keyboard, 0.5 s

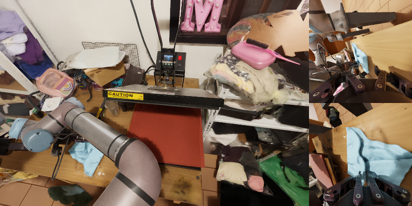R -361 709 323, 55 81 19, -83 50 25, 15. L -583 666 276, 91 39 13, -41 86 32, 74. Camera 752, -4 78 62, 100 5 0

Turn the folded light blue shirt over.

R> d11 r26 s4 e1 x15
